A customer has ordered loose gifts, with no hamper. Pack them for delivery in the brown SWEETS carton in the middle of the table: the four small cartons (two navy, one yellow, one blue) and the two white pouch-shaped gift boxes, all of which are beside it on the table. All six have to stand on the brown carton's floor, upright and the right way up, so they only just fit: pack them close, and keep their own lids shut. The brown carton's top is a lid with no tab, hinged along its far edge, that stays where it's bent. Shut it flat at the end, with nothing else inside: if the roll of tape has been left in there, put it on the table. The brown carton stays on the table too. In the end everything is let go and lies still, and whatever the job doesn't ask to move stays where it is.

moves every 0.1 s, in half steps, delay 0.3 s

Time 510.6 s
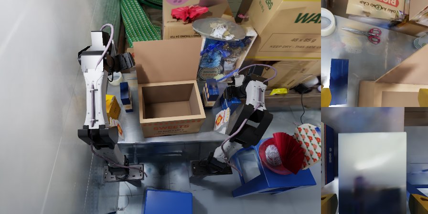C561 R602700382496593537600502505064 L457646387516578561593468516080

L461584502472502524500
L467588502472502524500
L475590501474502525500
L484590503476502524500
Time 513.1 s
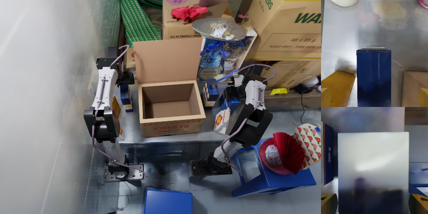C561 R602701382497593536600501505064 L449683390496594534599498516080

L499492498
L499494498
hold
hold
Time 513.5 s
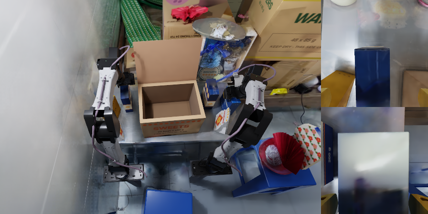C561 R602700382497593536600501505064 L449682389496594535599499515080

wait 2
R500500500500498500495
R500500500500498500495
R500500500500498500490
R499502498500500500490
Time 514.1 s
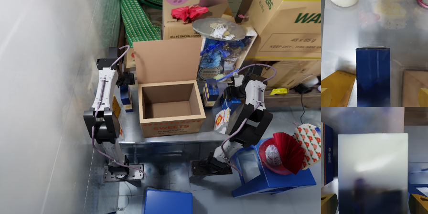C561 R602700382497593537600501505062 L449682389495594535599499515080

R499502498500500500490
R499502498500500500490
R500474508504498501490
R503446518508498500495
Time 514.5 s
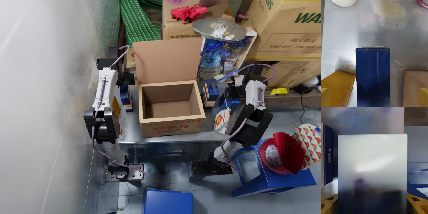C561 R602700382497593537600501505050 L449682389495594535599499515080

R501402529516490499495
R499366536525484499495
R490348528530474497505
R483348520535468497500
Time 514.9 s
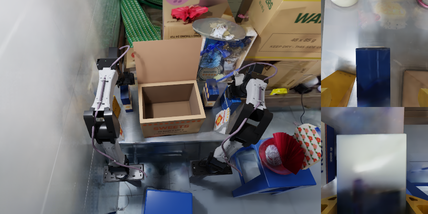C561 R602697383497593536600502505048 L449682389495594535599499515080

R473352500535462497500
R464352484537458497500
R456362468537456497500
R452368454537454497500
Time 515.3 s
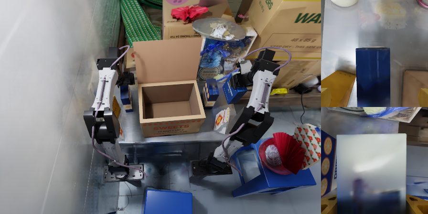C561 R599672387492588548598499519048 L449682389495594535599499515080

R442380441536450495500
R434386437540448494500
R431400434539446492500
R430414432539446492500
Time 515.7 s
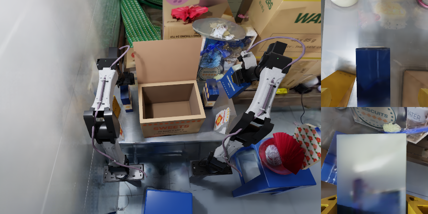C561 R594659382482583552593498536048 L449682389495594535599499515080

R449434451534460494500
R449444451534460494500
R442454443530456495500
R434460430532452494500
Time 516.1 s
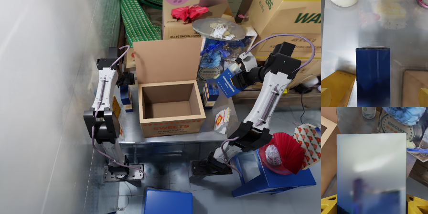C561 R585648373470577556582491556048 L449682389495594535599499515080

R430462430536448495500
R428470432542452493500
R445476452532464496500
R466480471523478501500
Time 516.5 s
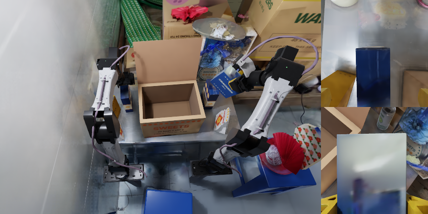C561 R578643365461572557569481570048 L449682389495594535599499515080

R481486487514488504500
R486492490508494506500
R488492489506496506500
R488492489506496506500
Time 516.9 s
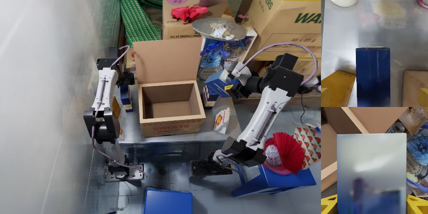C561 R572641359455566560555469577048 L449682389495594535599499515080

R489492491506496506500
R491492492505498503500
R494494495
hold
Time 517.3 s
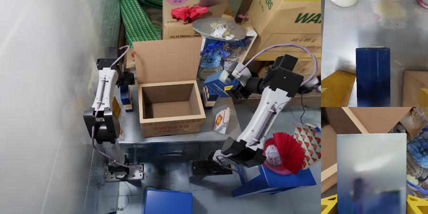C561 R571640358453565560555468577048 L449682389495594535599499515080

hold
hold
hold
R493510498490504488500
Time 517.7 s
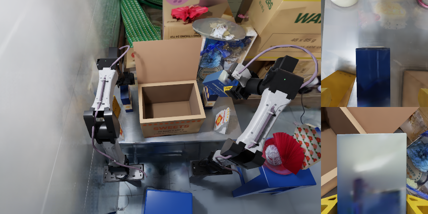C561 R570639357452563561555467577048 L449682389495594535599499515080

R484516495483506478500
R458514486481504472500
R441506479483502472500
R441496479488502474500
R443492478493500479500
R443488480498498480500
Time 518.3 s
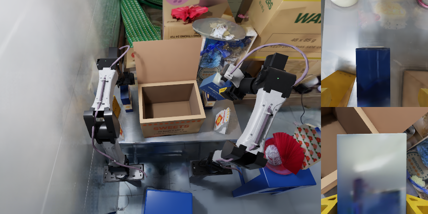C561 R562642355455573552548470583048 L449682389495594535599499515080

R438486477500494481500
R462484487504498486500
R464484486507496487500
R461486483508490485500
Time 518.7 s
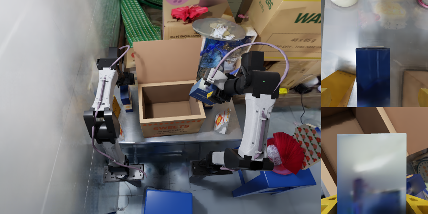C561 R548643350457579543536471589048 L449682389495594535599499515080

R452486480508484487500
R464488480509486489500
R476492482509490489500
R484496484509492489500
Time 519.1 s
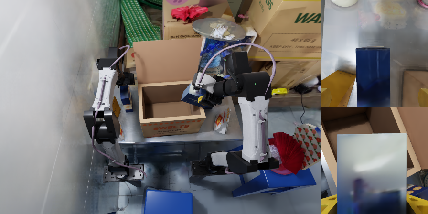C561 R540643346456581538527471592048 L449682389495593535599499515080

R489498487507494489500
R494502494505498490500
R495506497503500491500
R496508499504498492500
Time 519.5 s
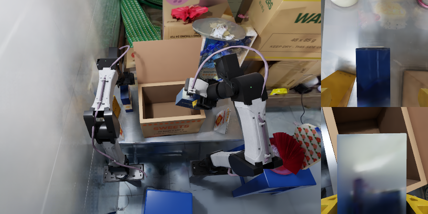C561 R534643341454582535516469594048 L449682389495593535599499515080

R494508500506498492500
R492506500506496494500
R492504502508496493500
R497502505506500494500
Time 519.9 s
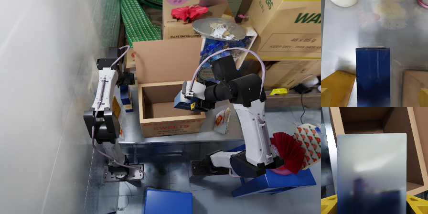C561 R532644340454583533513469594048 L449682389495593535599499515080

R500500508506502494500
R503498510506504494500
R503498510506504494500
R503498510506504494500
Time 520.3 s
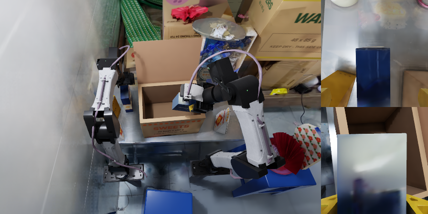C561 R531645338453583531509469595048 L449682389495593535599499515080

R505498509506504494500
R505498509505504496500
R504498507505504496500
R501498504
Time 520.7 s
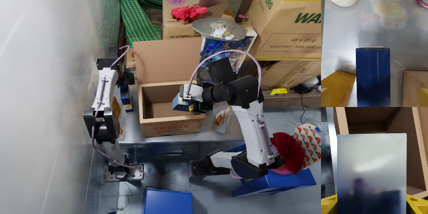C561 R531645339455583532509468594048 L449682389495593535599499515080

hold
hold
hold
hold
